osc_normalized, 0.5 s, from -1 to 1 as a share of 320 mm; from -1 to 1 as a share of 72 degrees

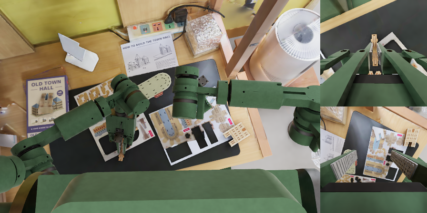R 372 -112 161, 13 -16 -98, -81 -58 -2, 83. L 211 147 33, -43 9 -90, 21 98 0, 10. Camera 69 10 1160, 26 -1 -97, -2 -100 0

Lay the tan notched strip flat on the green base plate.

[0.000, 0.000, 0.000, 0.000, 0.000, 0.000, -0.99, 0.018, -0.042, 0.003, -0.005, 0.006, 0.136, 0.81]
